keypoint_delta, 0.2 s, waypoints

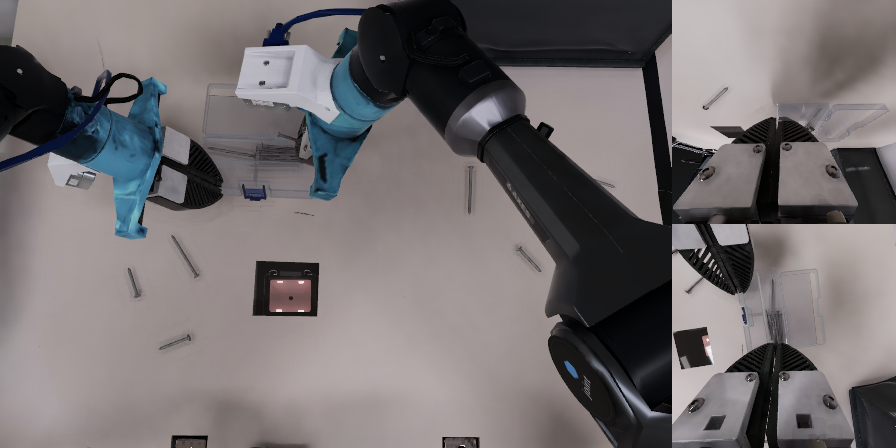R -38 631 271, -36 93 8, 17 -3 99, 2. L -150 664 230, 52 85 -4, 5 2 100, 2. Camera 692, -1 96 27, 100 1 0

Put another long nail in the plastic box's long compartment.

R472491500486494512483493503 L500500500500500495500501504
